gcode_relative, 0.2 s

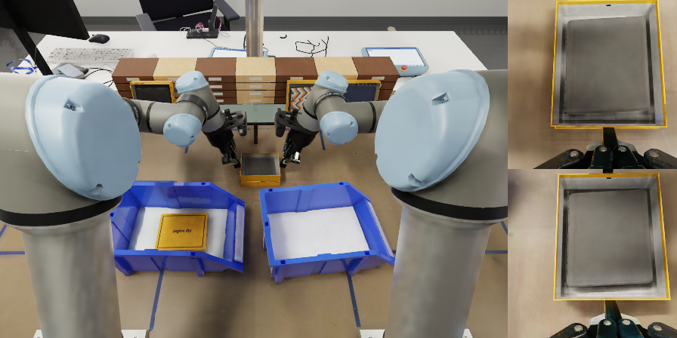R 587 -95 44, -10 34 -94, 100 1 -10, 0. L 585 53 45, -9 -34 -94, -100 -1 10, 0. Camera 0 0 759, 62 0 -78, 0 -100 0

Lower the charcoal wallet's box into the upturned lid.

T1 G91 G1 X-0.4 Y0.3 Z-2.6 A0.1 B-2.0 C0.0 S0.0
T2 G91 G1 X-0.3 Y-0.4 Z-2.9 A0.0 B-2.1 C0.0 S0.0
